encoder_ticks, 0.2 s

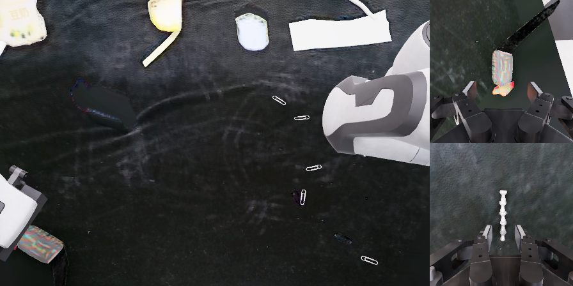R joints 2 21 -6 -137 6 158 -16, 498 -290 33, 0 -1 -100, -61 -79 0, 33. L joints 5 -22 4 -173 3 151 77, 300 294 117, 0 0 -100, -90 43 0, 72. Camera 129 -17 870, 39 2 -92, 4 -100 0
2075,2288,1975,491,2111,3843,1866,33,2104,1802,2096,78,2082,3769,2922,72

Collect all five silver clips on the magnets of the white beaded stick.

2072,2311,1979,503,2113,3849,1862,30,2104,1802,2096,78,2082,3769,2922,72
